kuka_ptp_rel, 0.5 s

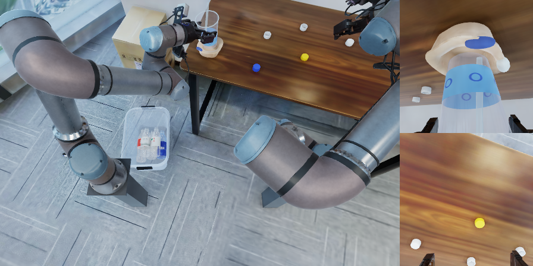R joints 45 -126 111 -95 -71 -41, 373 -474 239, 46 -2 -89, 1 100 -1, 87. L joints 39 -76 120 -198 -85 -4, 544 -7 119, 64 -65 -41, 70 71 -4, 82. Camera -265 17 834, 42 1 -91, 0 -100 -1

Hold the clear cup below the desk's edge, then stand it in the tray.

L: PTP_REL {A1 0.04, A2 -0.73, A3 -0.60, A4 1.33, A5 -0.04, A6 0.02}
L: GRIP(81.2)
